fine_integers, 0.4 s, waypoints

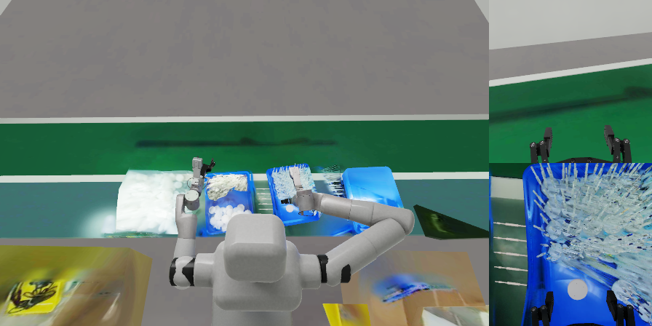R 343 -194 96, 34 3 -94, 10 -99 0, 70. L 563 237 116, 96 -13 -26, -14 -99 -3, 70. Camera -87 36 1318, 46 0 -89, -2 -100 -1
34348,-19365,9639,-30765,-1569,-5391,6979,56338,23679,11636,24428,-2066,18667,7000

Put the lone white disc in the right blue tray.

done
